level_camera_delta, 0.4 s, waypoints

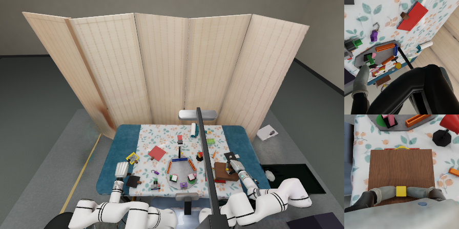R 414 1082 448, -52 86 5, 11 0 99, 15, tips 2 97 111, -11 115 141, -15 84 77, -31 79 71, -50 84 67. L -306 1009 447, 69 55 47, -16 -52 84, 102, tips 35 67 144, 43 157 141, 39 79 81, 55 75 68, 71 79 61. Camera 1216, -1 72 70, 100 1 0

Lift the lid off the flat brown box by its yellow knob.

R619530482499499497485t500500500i500499500
